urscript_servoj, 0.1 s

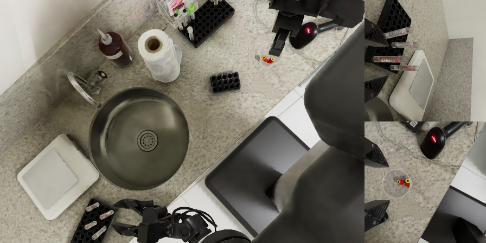R joints -84 -60 100 -123 34 -54 68, 266 -196 162, 0 0 -100, -50 86 0, 55. L joints 47 20 -1 -105 30 -26 44, 227 473 70, 67 67 -33, 71 -71 1, 48. Camera 139 145 873, 20 -1 -98, -67 -73 -13
servoj([-1.4711, -1.0546, 1.7501, -2.1486, 0.5943, -0.9344, 1.1935]) # right
rq_move(119) # right
servoj([0.8185, 0.3440, -0.0158, -1.8409, 0.5266, -0.4615, 0.7670]) # left
rq_move(135) # left

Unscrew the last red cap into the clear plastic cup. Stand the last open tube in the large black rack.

rq_move(118) # right
servoj([0.8372, 0.3604, -0.0286, -1.8527, 0.5348, -0.4748, 0.7757]) # left
rq_move(125) # left
